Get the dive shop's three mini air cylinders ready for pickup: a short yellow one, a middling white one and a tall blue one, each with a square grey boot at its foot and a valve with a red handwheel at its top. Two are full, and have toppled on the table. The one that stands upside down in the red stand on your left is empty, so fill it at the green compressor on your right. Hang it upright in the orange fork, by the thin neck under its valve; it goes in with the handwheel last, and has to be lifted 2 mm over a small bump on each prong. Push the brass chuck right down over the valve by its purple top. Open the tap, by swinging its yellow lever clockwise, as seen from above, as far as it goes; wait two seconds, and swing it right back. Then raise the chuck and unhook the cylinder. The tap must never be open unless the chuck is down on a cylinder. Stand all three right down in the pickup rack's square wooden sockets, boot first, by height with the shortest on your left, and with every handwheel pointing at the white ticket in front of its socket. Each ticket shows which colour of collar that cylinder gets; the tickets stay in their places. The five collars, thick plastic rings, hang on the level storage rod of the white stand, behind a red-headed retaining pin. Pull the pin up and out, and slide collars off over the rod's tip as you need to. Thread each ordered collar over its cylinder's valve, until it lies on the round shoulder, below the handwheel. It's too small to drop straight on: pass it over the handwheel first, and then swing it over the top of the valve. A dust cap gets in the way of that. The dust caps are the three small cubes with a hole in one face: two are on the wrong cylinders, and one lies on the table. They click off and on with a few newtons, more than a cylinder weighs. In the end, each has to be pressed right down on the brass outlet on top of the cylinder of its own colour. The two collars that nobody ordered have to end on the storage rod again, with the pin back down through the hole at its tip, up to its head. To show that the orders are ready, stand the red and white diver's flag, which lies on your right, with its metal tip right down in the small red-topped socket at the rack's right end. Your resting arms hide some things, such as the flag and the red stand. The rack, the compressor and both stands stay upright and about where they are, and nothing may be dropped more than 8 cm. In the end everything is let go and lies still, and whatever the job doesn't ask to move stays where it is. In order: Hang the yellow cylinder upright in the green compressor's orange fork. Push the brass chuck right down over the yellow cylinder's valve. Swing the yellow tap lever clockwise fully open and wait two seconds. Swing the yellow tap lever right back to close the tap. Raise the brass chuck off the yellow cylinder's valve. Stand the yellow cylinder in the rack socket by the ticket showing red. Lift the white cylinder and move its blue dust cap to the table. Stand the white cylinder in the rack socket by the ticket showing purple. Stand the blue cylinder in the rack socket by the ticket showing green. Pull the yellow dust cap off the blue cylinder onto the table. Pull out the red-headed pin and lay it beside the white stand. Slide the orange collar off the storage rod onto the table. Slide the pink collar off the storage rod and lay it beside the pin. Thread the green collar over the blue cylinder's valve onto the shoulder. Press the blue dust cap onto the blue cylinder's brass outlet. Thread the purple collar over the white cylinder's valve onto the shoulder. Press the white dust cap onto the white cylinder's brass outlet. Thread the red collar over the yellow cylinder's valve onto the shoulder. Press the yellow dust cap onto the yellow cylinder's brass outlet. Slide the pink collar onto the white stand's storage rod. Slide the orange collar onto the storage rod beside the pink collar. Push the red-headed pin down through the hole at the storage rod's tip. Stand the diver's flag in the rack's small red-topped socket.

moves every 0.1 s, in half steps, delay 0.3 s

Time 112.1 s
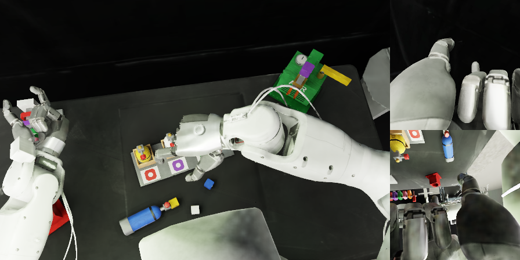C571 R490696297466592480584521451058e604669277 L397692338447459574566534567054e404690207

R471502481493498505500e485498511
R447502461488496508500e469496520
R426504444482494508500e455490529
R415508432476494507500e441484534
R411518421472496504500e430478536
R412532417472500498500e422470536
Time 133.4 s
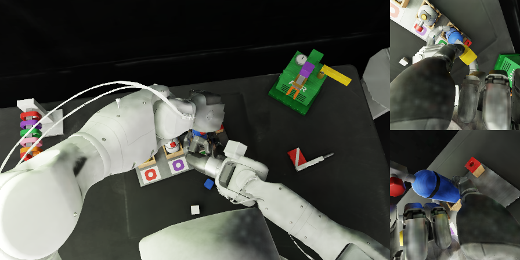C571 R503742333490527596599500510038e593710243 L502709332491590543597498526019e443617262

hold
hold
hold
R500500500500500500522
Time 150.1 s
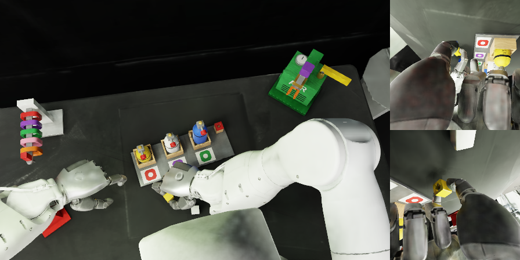C571 R481753288478597486564503423019e555642290 L446731289532595502549481585037e396630228

R498506498e516518504
R498508500e520522502
R502506500500500502525
R500500500502500502525
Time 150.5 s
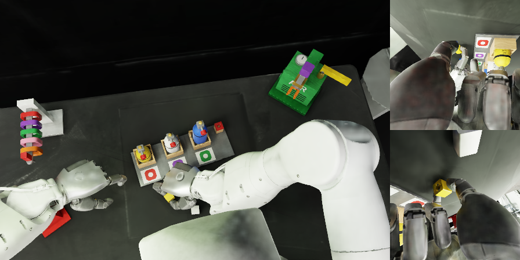C571 R480755288478597486564503423019e557645291 L446731289532595502549481585037e396630228

R500500498500500500520
hold
hold
hold
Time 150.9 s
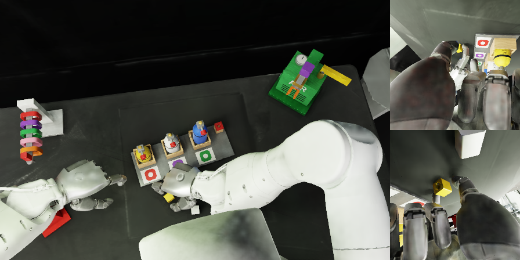C571 R481756288477596486563504423039e559647291 L446731289532595502549481585037e396630228

hold
R500490500
R502480500
R503478503
R503478503
R502476502
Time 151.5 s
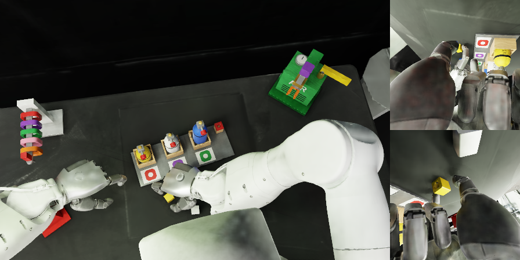C571 R481754288477596486564504423040e560646291 L446731289532595502549481585037e396630228

R502476502e520488500
R502488500e516498502
hold
hold
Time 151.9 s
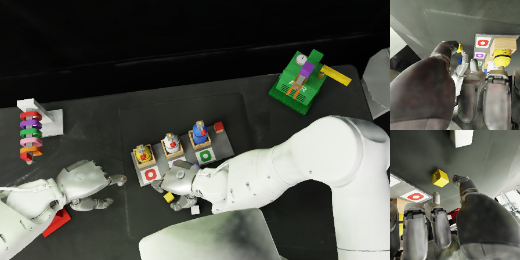C571 R481749288477596486564504423040e561642291 L446731289532595502549481585037e396630228

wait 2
R534504520500502492500e511484498
R596504556497508477500e528452496
R607498563496510474500e530446492
R552494532498504489500e515474495
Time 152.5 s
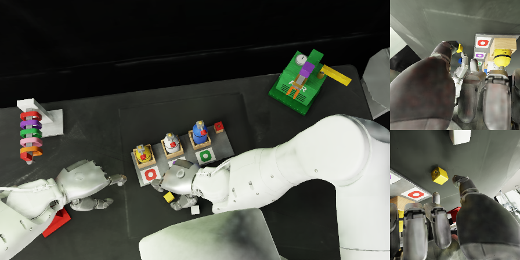C571 R488749292483597486563500422040e565639291 L446731289532595502549481585037e396630228

R509498506
hold
hold
hold
